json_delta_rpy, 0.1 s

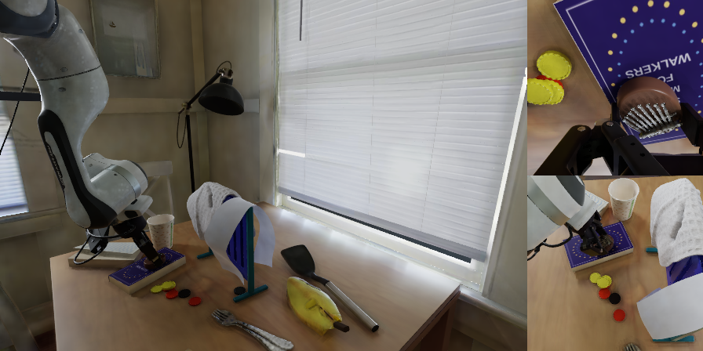R 494 249 45, 40 -6 -91, 17 99 1, 58. Camera 192 -506 481, 69 69 -24, 71 -71 -1

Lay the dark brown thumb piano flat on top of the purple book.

{"arm": {"grip": 0.21}}
